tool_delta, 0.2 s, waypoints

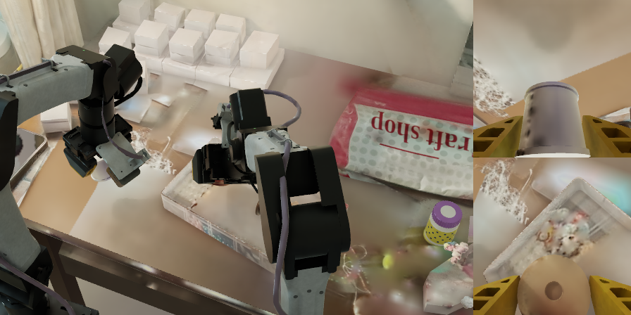R -32 975 781, -38 81 44, 92 29 24, 57. L -245 954 787, -12 99 9, -69 -2 -72, 48. Camera 1052, 0 77 64, 100 0 0

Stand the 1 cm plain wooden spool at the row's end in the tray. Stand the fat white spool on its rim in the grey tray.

R531493460504505527484 L519480482505519499485
